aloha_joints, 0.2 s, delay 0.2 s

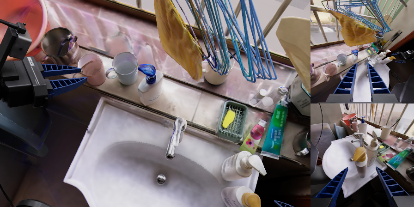R joints -87 -136 119 -130 7 -45 -26, 227 -246 139, 39 78 -48, 89 -46 -1, 87. L joints 26 77 73 -122 -52 -71 -91, 320 281 353, 63 -62 -47, -52 -78 34, 31. Camera 165 34 859, 31 13 -94, 39 -92 0
[0.446, 1.352, 1.276, -2.136, -0.903, -1.235, -1.591, 0.30, -1.522, -2.379, 2.083, -2.274, 0.125, -0.784, -0.458, 0.85]

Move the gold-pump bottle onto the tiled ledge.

[0.446, 1.352, 1.276, -2.136, -0.903, -1.235, -1.591, 0.31, -1.454, -2.324, 2.084, -2.254, 0.042, -0.774, -0.591, 0.85]
